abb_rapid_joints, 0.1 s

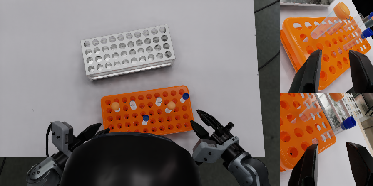R joints 15 -10 -17 6 -43 -56 30, 171 -136 103, 70 59 -40, 66 -33 67, 30. L joints 32 13 8 -22 -30 22 -48, 135 98 107, 66 -67 -33, -38 -68 62, 29. Camera 110 5 798, 17 1 -99, 4 -100 0
T_ROB_R: MoveAbsJ [15.5,-10.2,-17.2,5.8,-43.1,-56.1,29.8], vmax, fine, tool0;
T_ROB_R: g_MoveTo 30.0;
T_ROB_L: MoveAbsJ [31.9,13.4,7.6,-21.8,-29.8,21.7,-48.0], vmax, fine, tool0;
T_ROB_L: g_MoveTo 29.1;

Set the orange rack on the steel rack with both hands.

T_ROB_R: MoveAbsJ [16.8,-9.7,-21.3,6.8,-61.9,-64.0,12.3], vmax, fine, tool0;
T_ROB_R: g_MoveTo 29.3;
T_ROB_L: MoveAbsJ [33.6,11.7,9.8,-20.1,-37.5,27.6,-48.7], vmax, fine, tool0;
T_ROB_L: g_MoveTo 28.7;
